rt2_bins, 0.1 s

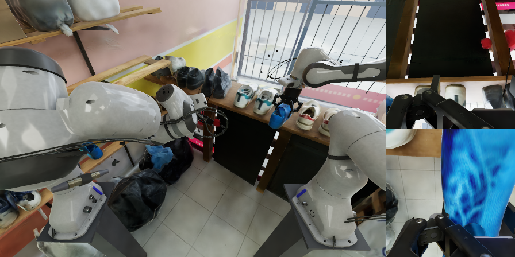R 460 -468 108, -8 12 -99, -54 -84 -6, 69. L 341 -28 163, 52 -37 -77, 60 80 2, 89. Camera -331 -22 720, 74 5 -67, 3 -100 -4

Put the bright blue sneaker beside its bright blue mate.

0 121 136 129 127 128 127 132 128 128 128 128 128 128 0
